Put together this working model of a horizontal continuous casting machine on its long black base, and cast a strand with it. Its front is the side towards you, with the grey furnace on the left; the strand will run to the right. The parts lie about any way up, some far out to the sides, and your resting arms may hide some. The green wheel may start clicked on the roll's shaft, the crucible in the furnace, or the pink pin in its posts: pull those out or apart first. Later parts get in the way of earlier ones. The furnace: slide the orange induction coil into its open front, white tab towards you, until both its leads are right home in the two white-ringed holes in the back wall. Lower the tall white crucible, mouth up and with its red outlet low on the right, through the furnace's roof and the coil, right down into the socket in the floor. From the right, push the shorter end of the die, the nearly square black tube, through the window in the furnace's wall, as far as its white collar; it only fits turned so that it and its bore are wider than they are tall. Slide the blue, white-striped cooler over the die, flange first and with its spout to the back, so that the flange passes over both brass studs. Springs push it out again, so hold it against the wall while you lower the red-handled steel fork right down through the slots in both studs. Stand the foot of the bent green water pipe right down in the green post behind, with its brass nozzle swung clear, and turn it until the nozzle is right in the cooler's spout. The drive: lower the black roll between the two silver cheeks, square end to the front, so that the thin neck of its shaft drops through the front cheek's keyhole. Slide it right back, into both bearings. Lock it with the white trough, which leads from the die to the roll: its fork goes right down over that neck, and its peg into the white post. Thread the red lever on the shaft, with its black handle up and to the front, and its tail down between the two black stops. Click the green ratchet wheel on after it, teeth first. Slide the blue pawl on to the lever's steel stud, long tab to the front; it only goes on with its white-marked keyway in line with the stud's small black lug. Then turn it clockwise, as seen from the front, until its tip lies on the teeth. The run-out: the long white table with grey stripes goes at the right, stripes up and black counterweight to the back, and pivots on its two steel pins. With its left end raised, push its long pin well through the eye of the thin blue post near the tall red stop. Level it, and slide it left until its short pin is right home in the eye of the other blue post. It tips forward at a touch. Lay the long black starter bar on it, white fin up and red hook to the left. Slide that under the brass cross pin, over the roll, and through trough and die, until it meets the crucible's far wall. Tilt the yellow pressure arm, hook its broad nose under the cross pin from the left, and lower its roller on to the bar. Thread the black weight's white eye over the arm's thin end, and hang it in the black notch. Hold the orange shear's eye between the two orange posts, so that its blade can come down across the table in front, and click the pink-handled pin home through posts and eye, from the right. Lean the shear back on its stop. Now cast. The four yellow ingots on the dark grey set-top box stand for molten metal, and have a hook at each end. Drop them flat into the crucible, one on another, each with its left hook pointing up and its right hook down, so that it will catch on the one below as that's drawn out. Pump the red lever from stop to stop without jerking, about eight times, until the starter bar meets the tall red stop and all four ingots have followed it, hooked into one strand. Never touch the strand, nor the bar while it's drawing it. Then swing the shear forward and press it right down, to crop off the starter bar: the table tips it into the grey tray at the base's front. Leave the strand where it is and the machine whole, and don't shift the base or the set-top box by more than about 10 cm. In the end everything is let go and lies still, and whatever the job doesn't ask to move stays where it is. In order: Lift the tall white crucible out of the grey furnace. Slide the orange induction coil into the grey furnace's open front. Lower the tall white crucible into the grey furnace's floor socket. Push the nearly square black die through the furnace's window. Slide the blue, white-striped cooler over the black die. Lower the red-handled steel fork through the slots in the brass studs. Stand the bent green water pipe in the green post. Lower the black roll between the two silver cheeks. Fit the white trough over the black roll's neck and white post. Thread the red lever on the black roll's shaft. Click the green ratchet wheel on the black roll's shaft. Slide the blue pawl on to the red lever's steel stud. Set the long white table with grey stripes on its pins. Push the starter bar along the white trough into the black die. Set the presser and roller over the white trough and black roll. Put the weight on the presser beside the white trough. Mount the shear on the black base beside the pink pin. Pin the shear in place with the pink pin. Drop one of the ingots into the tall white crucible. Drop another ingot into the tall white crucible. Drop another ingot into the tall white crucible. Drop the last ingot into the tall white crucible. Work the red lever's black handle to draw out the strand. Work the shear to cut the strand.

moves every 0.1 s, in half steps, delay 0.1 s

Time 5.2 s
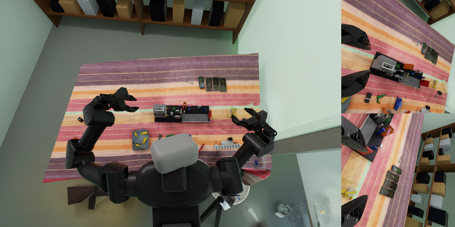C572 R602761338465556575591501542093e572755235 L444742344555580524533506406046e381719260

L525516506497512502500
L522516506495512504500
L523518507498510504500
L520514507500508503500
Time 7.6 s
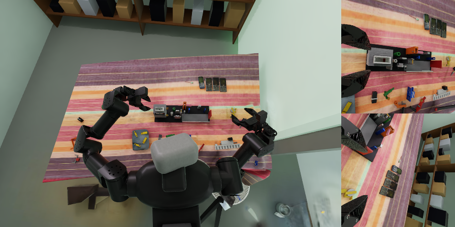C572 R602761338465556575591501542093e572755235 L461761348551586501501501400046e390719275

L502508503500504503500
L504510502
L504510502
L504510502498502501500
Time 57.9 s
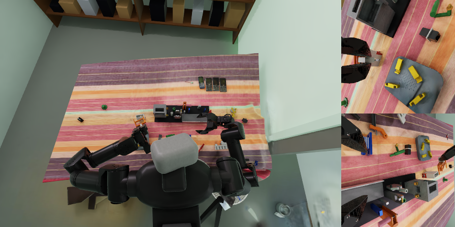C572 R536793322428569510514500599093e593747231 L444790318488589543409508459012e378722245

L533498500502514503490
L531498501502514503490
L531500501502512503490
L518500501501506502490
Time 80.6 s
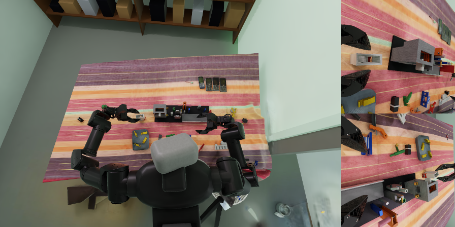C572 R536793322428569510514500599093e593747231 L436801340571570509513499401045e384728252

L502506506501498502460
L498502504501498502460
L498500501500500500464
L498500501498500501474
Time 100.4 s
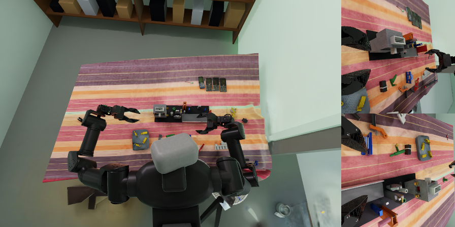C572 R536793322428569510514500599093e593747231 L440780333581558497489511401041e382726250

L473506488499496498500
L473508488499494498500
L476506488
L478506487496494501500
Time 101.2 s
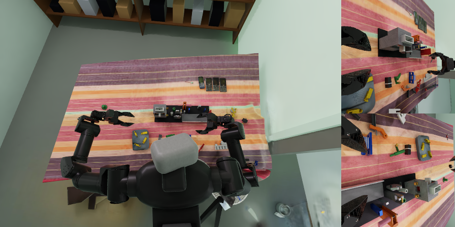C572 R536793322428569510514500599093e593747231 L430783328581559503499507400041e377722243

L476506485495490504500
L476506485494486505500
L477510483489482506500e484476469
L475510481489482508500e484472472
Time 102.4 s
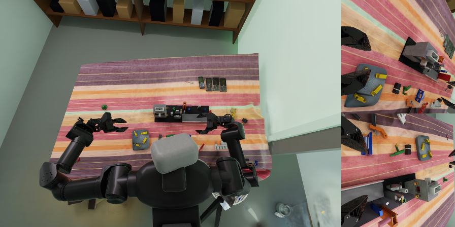C572 R536793322428569510514500599093e593747231 L416788320566573518539488409041e368701232

L491508482482474513500
L495506484482470513500
L502504483484470512500
L508504484484472512500
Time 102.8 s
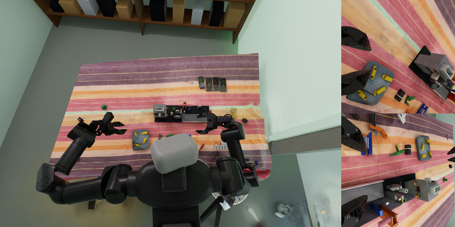C572 R536793322428569510514500599093e593747231 L413791316553583520559481422041e367698229

L514506482485472514500
L519506483485472514500
L518502487490486507500
L518500491495492506500
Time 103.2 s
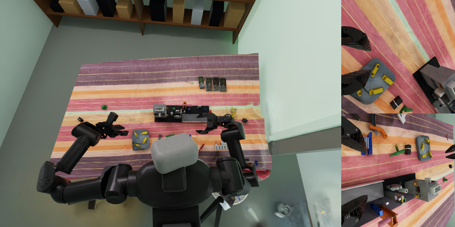C572 R536793322428569510514500599093e593747231 L415793312541589520575479438041e368700230

L522502489493486508500e506524508
L531502484490484507500e510538510
L528500491494488505500
L529498495497492502500
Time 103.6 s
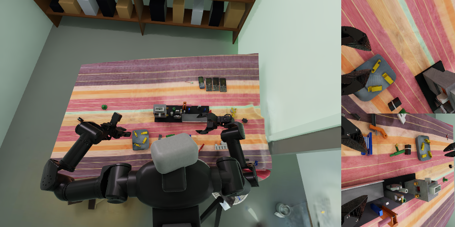C572 R536793322428569510514500599093e593747231 L419794310534592519583481447041e369704233

L530500493498492504500
L534500492498492504500
L534500492497492502500e504510515
L532500493497492502500e501498517
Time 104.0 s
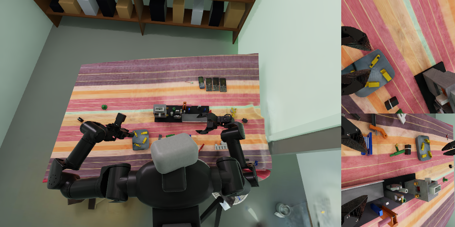C572 R536793322428569510514500599093e593747231 L424794308529594519586483453041e371710234

L524502489496492505500
L528502491497494502500
L530502493497494502500
L530502493497494502500e502504516
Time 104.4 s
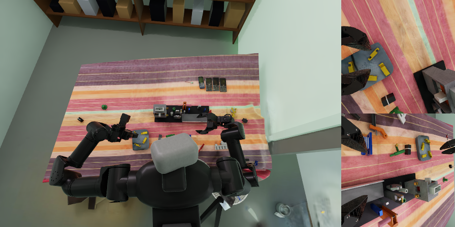C572 R536793322428569510514500599093e593747231 L430794307525595519590485458041e372712237

L531500491497494502500e501502514
L527500489498496504500
L533500490498496501500
L536500491498496501500
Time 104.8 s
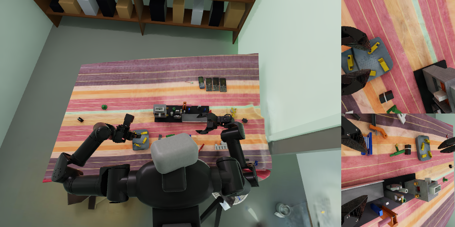C572 R536793322428569510514500599093e593747231 L435794305522596519592486463041e373714239

L536500491497494502500
L531500491
L530500493498496501500
L530500493500494503500
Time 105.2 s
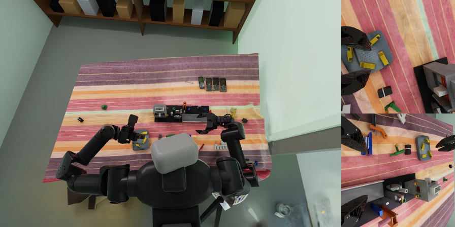C572 R536793322428569510514500599093e593747231 L440794304519597518594488467041e375718241

L536500488498496501500
L536500488497496502500
L536498491497494502500
L536498491498496501500
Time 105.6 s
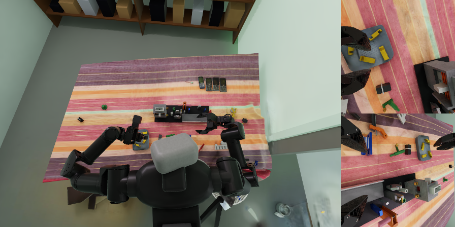C572 R536793322428569510514500599093e593747231 L446795302515597518595490472041e378722243

L534500492498496501500
L531500491498496501500
L533500490498496501500e506502518
L533498490497496502500e504500522
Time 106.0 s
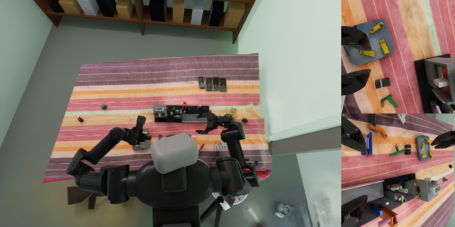C572 R536793322428569510514500599093e593747231 L451795301513598517597492476041e381726244

L529498488497496502500
L533500490498496501500
L534500489497496502500
L536498488497494502500e511504527
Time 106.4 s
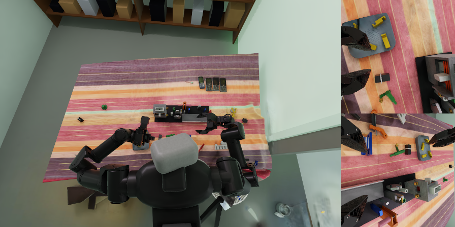C572 R536793322428569510514500599093e593747231 L456795299509598516598494480041e383728248

L536498491498494501500e505494529
L526500491
L524500492500498503500
L524500495500496503500
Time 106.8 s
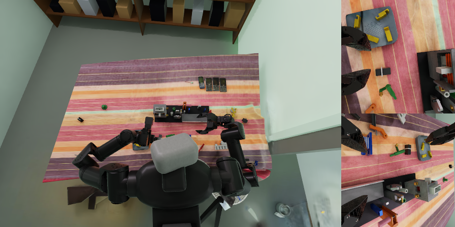C572 R536793322428569510514500599093e593747231 L462795297507599515599496484041e385729252

L525498493498496501500e506494528
L521498494e500486533
L515498493498500501500
L515500493498498501500
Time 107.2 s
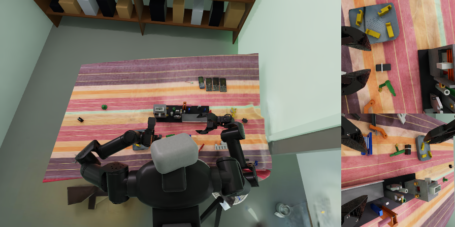C572 R536793322428569510514500599093e593747231 L466795296505599514599497487041e387729256

L516500495e502488529
L514500495500500503500e501484532
L509498496
L512498496498500501500
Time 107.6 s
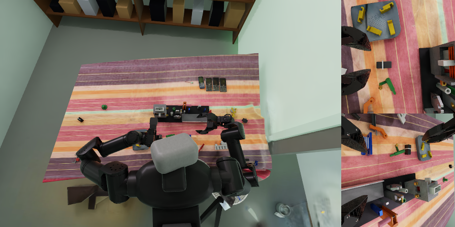C572 R536793322428569510514500599093e593747231 L468795296503599514599498489041e387728260

L512498496
L510500497498498501500
L510500497e502486526
L512500496500498503500
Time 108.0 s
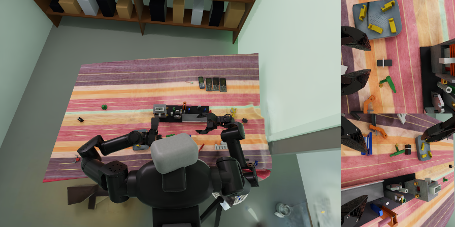C572 R536793322428569510514500599093e593747231 L470795295503599513600499491041e388727263

L511498494
L511498494
L510498497500500500500
L512500496
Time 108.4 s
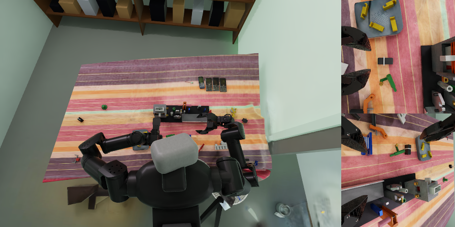C572 R536793322428569510514500599093e593747231 L472795294501599513600500492041e389725267

L508498497e503484523
L504498499e500484520
hold
hold
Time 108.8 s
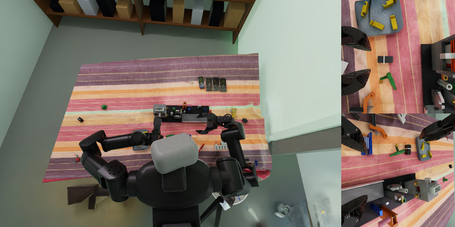C572 R536793322428569510514500599093e593747231 L473795294501599513600500492041e390724270

hold
hold
L500512500
L501524502
L498532504
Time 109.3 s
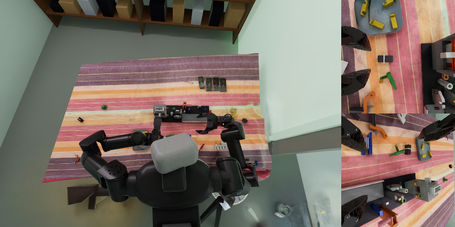C572 R536793322428569510514500599093e593747231 L474796294502599513600499492041e390723270

L498532501498498501500e504492515
L498532501e503488518
L497522502
L498522504
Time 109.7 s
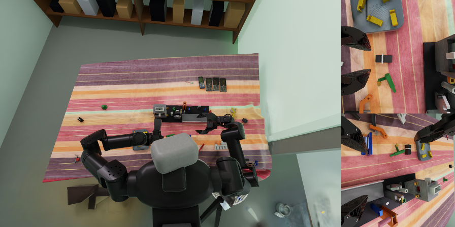C572 R536793322428569510514500599093e593747231 L474802295502599512600499493041e390723272

L499526506
L498532504
L498532501e507496512
L498532501e507494515
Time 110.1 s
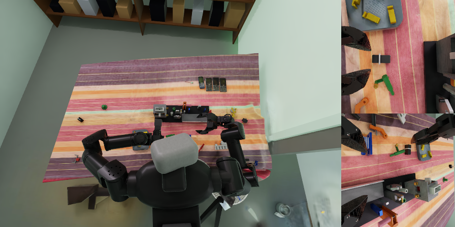C572 R536793322428569510514500599093e593747231 L474807296502599512600499493041e391724272

L495522504
L496524505
L499526506
L498532504
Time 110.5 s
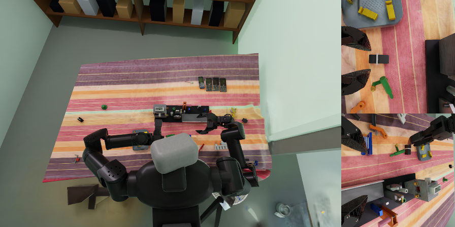C572 R536793322428569510514500599093e593747231 L474812296502599512600499493041e392723274

L498522501
L498518501
L500520500e507496512
L499520498e507496512
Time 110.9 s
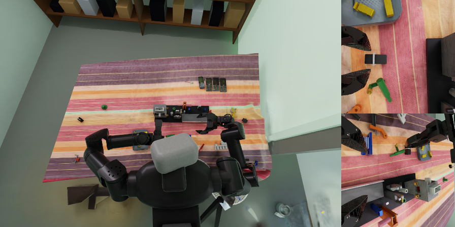C572 R536793322428569510514500599093e593747231 L474816297502599512600499493041e393724274

L497514502
L500508503501500502460
L500504503501500502460
L498502501500500500468
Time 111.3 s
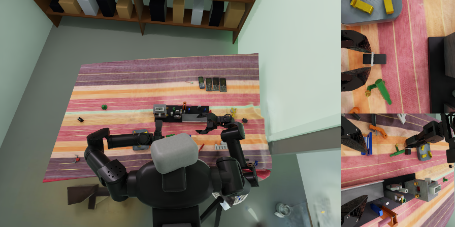C572 R536793322428569510514500599093e593747231 L474818297501599512600500493028e394724275

L497502500500500500478
L497502500500500500478
L497502500500500500478
L497490500
L497478500
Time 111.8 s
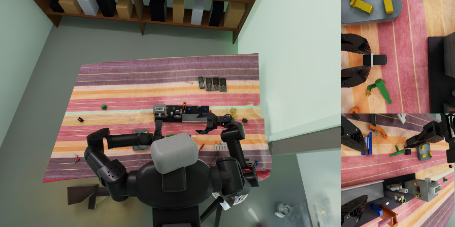C572 R536793322428569510514500599093e593747231 L474818297501599512600499493023e394724275

L500478503
L501476504
L500472503
L500468503
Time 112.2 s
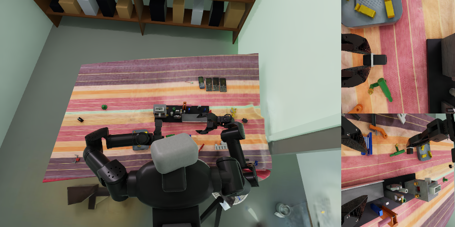C572 R536793322428569510514500599093e593747231 L474814297501599512600500493023e393722275

L500468503e495478514
L500480503e499480516
L500480503
L499476498
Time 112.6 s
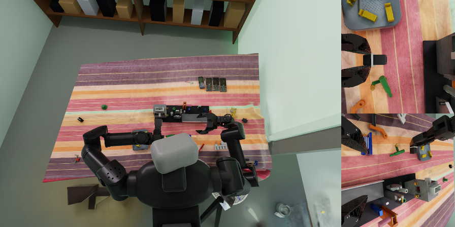C572 R536793322428569510514500599093e593747231 L474809297501599512600499493023e392719277

L500470503
L501468504
L501468504
L500476503e499478516
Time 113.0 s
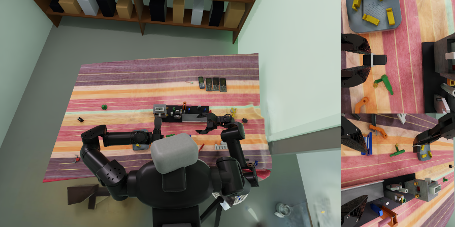C572 R536793322428569510514500599093e593747231 L474803296501599512600500493023e391717278

L500488503e501482514
L498496501
hold
hold
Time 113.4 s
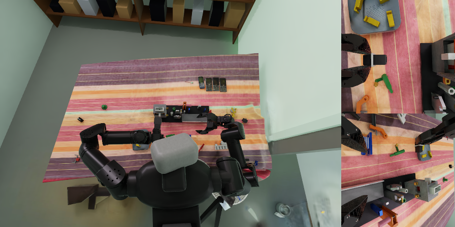C572 R536793322428569510514500599093e594746231 L474801297501599512600500493023e391714279

hold
R507490502504496499500 L507496510500504497490
R511480504507492500500 L513494520502508493490
R515474506507492500500 L513492530504508492490
R516472508508492501500 L511490532505506494490
R514472509510490500500 L511490532505506494490
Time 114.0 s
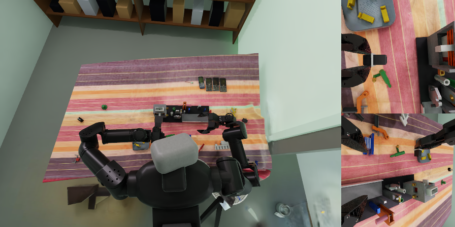C572 R538790323427568509509496600093e595745231 L476800300507599513599495488023e391713280

R514478509507492500500 L511492527504506492490e498480511
R513476508507492500460 L511492527504506492490e498480511
R513476508510492500460e526482511 L508494527502508493490
R513474508510490500460e528480511 L511494527502508493490
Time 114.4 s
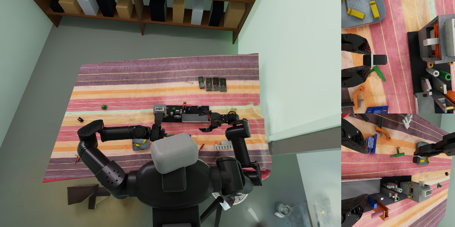C572 R540785324427568508502490599081e598744233 L480798305513598515598489483023e391709282

R515476506507490500465 L513492530504508492490
R513474508507490500480 L515490529504508492490
R512474509508492501489 L512490529504506492490
R507474510510492500500 L513490530504508492490
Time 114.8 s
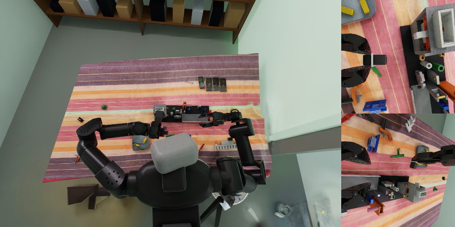C572 R542780325426567507495484599040e602741235 L483797309520597515596484477023e391707283

R504472509510490500500e525480516 L512490529504510492490
R504470509510488500500e529476518 L513490530504510492490
R504472509509490498500 L515490529502508493490
R502472509507490500500 L515490529502508493490
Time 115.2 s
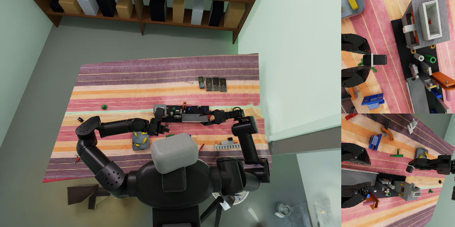C572 R543774326426566506488477597038e606738238 L486795314527595515593478470023e391706284

R499478506507492500500 L511492522502506493490
R498478507507492500500e518482514 L507494520502508493490e500502500
R492474506508490501500e521480517 L509492518501508494490
R493472510508490501500 L511492522500508493490
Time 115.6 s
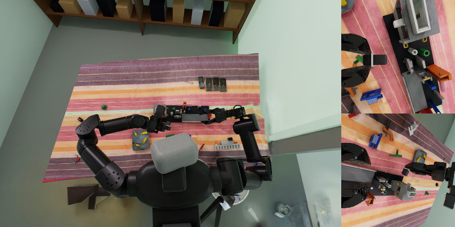C572 R543769327425566505482472594038e608736241 L488793317533593514590474464023e392705286

R492474509507492500500 L513492518501510492490
R492472509507492500500 L510490523502508493490
R490470507508490501500 L510490520501508494490
R494482505506492501500e517480512 L507494515500506497490
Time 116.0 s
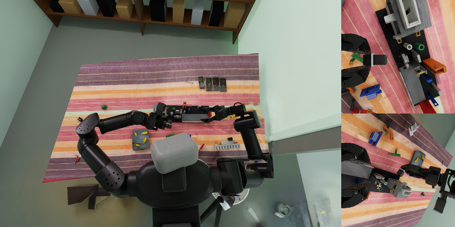C572 R541764329425566504476467591038e610734244 L491792320539591511585469459023e393704287

R494484505506494501500e520478513 L504494515500506497490
R491480504506492498500 L507492512501506494490
R488474507507492500500 L506490518500506493490
R486470508508490501500 L507490515498508494490
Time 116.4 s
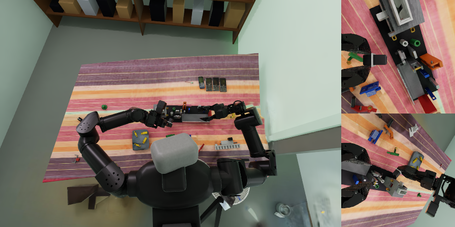C572 R540760330424565503472464589038e612731247 L493790321543590509582465455023e394703288

R488472507508490501500 L505490516499508496490
R489472508507492500500e510482520 L507490515501508494490
R488476507507492500500e512480519 L507492515499508496490
R485478507507492500500 L502490513499508496490
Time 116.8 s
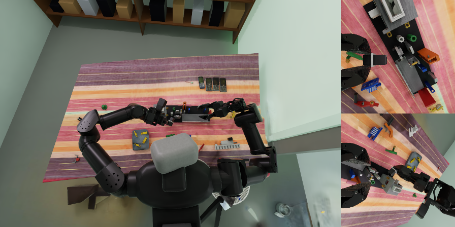C572 R537754331424565501466459585038e612730251 L494788323547588504578461450023e395701290

R480478507507492500500 L502488513498508494490
R480476507508492501500 L501488512496506495490
R479476506508490501500 L502488513498506497490
R478478504507490500500e503486523 L504486512498508494490
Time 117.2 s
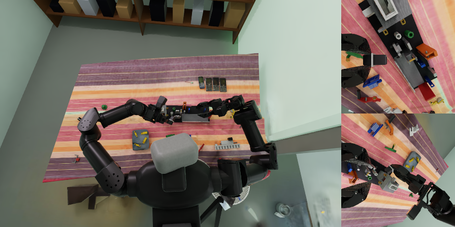C572 R534750333424565500462455580038e613728255 L495786325550586499573457447023e397700292

R478476507507492500500e505484524 L502486513498508494490
R480478507507492500500 L500488513498506497490
R479478506508492501500 L500486510498506497490
R476480505508492501500 L500484510495508496490
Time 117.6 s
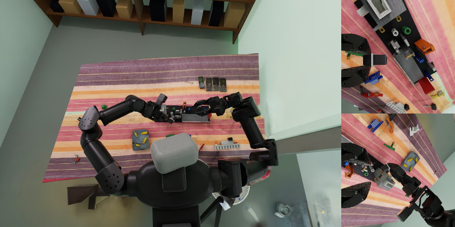C572 R530746334424565499457451576038e612726259 L496784326554584494568453444023e399699293

R476480505507490500500 L498482511495508496490
R476480505507490500500e498488527 L497482512496506495490e510500507
R478480507508492501500e501486524 L497484510495506496490e509500506
R479480506507492500500 L499484508495506496490
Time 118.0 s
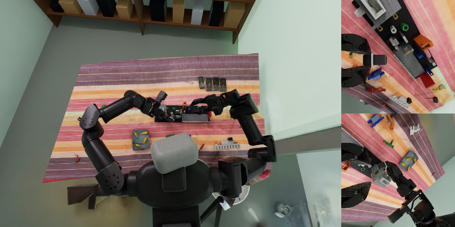C572 R525742335424565498453447570038e611726264 L496780327556582488563448443023e401697295

R478480507506492501500 L500484507495506496490
R485486507504494502500 L499488508
R482496503504496502500 L496486508496502498490
R475500504504496499500e497492515 L496478505494504495490
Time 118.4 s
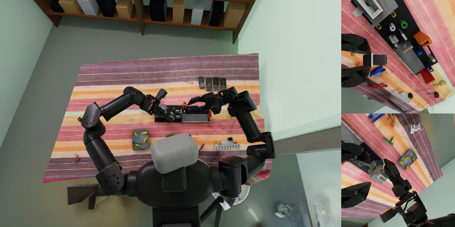C572 R522739336424565497450444566038e609725268 L496777327557580482560444443023e403696297

R468498501504494499500e495492519 L494474509494506495490
R471498502504492499500 L496474508492506496490
R470498503506494501500 L497474510492504496490
R470498503506494501500 L496474508492504496490
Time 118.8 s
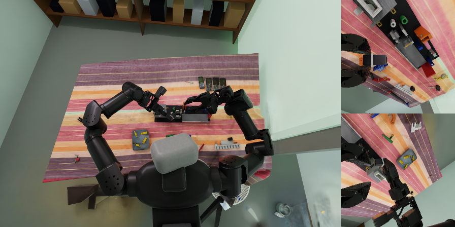C572 R516739336424565496447442562038e608725271 L496773327559577475555439444023e406694299

R476498501506496501500 L496482508
R487498502 L498480507496502498490
R496498501 L498474504492502496490
L499470508490502497490
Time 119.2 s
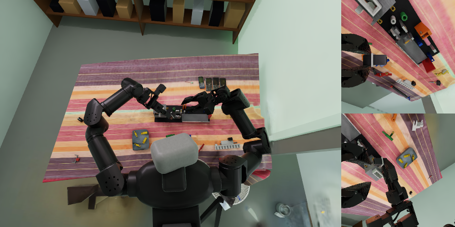C572 R513739337424565496446441560038e606726273 L495768328560574469552434446023e408692300

Re508488504 L499470508490502497490e520472513
Re508488504 L499470506492502496490e516470511
L495478506493500498490
L495482504492500499490
